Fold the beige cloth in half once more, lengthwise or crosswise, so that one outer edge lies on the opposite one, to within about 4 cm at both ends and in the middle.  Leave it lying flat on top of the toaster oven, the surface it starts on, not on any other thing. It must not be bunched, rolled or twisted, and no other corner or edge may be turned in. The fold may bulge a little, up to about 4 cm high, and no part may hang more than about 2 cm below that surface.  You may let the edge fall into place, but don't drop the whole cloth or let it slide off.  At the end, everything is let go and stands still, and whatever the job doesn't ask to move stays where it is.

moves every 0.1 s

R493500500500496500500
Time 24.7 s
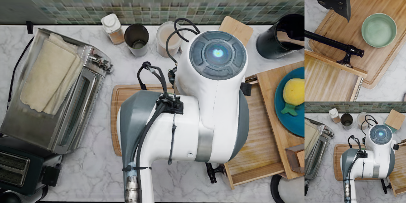C588 R521666258505599490557489419089e510573146

R485500500500493500500
R464500499500482499494
R446500498500473499494
R425499496501462498488
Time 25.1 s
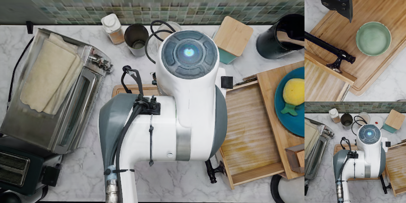C588 R510667258506599491571489430084e508573146

R413498495502454497493
R408497495503450496488
R408496494503448496493
R409496494503448497488
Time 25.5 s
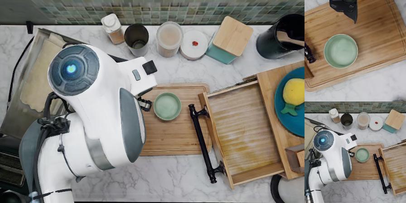C588 R479667256511599496596489473071e503573146

R411496495502448497494
R411497498502448497488
R410498502502448497493
R407499505502448497488
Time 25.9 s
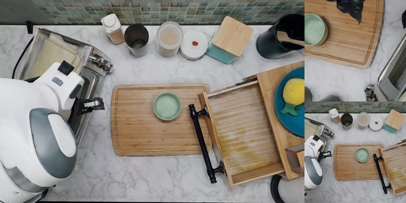C588 R450666252513599504595487527059e498574146

R405499508502448497493
R403499509501448497488
R401499509501449498493
R409499510501453498489
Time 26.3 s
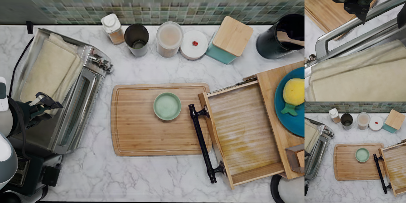C588 R421667251511599512568484572047e491577153

R416499511501457498495
R438499512501468499494
R455498511501477499500
R475497511501487499500
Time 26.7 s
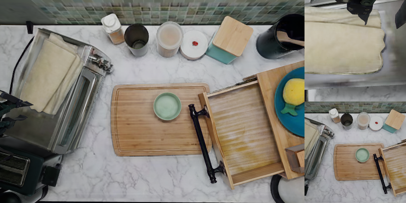C588 R402668251507599515541484590041e484582159

R488496509501493499500
R495495507501496499500
R498495505
R499495504
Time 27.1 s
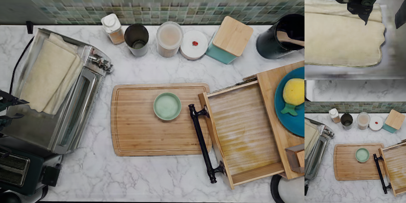C588 R400667252506599515538484591041e483583161

R499495504
R499497502
R499498501
hold
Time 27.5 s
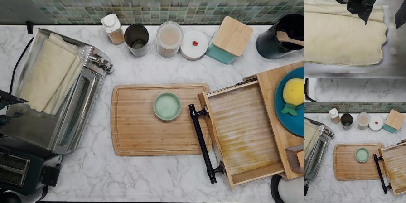C588 R400666253507598516536483592041e483583161

hold
hold
hold
hold
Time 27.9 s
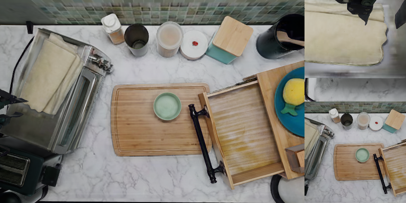C588 R400666253507598516536483592041e483584162

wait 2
R500506500
R499512500499501500500
R497527499498501501500
R495541500497501501500
R494546500498501502500
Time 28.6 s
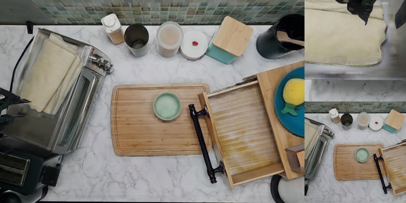C588 R400673253507599513536485592041e482585164

R494545501499501502500
R497535501
R500526501501502502500
R502514502502503502500
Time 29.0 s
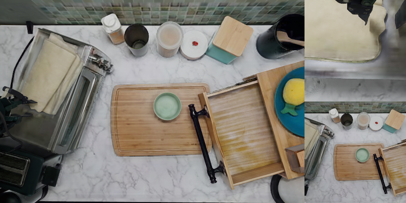C588 R398684253507599511534487593041e480588167

R503506502502503502500
R503502501502503502500
R502501501502503502500
R502501501502503502500
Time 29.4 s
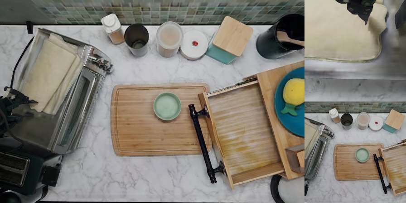C588 R398685253506599511535487593041e480588167

R503501501502503502500
R504501500502503501500
R505500499
R504498498
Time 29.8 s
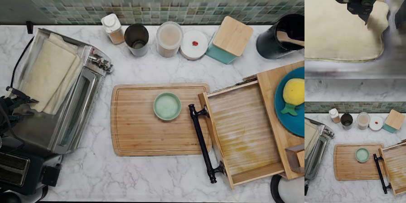C588 R398686253505599512537487592041e481587167

R503497498
R502497499
hold
hold
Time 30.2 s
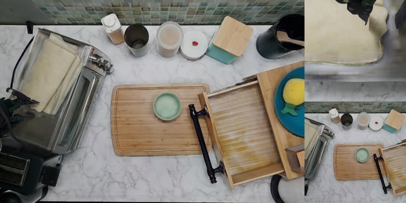C588 R399684253506599513537486592041e481586165

R499502501
R498502501
R498502501
R498501501
R498501501
R498501501499499500460
R498501501499499500460
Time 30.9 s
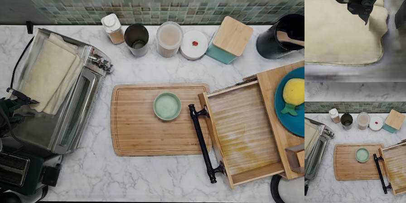C588 R399684253506599513537486592032e482586165

R498501501499499500460
R498501501499499500476
R498501501499499500492
R498500501500499500493
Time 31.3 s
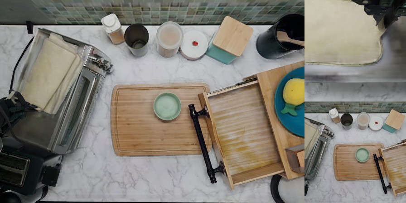C588 R399685253506599513538486592008e481586165

R498500501500499500493
R498499501
hold
hold
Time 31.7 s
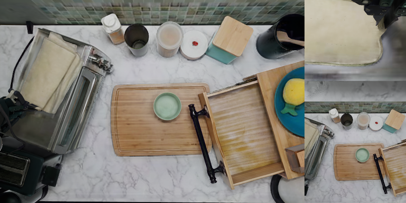C588 R399685253506599513537486592008e481587166

hold
R500495499
R501490499
R503475502502500499493
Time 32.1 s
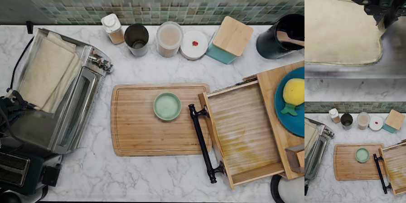C588 R398684254505599513537486592008e481587166

R505462504502501498493
R510450512503501498493
R515442518504501497493
R519446525504500497493
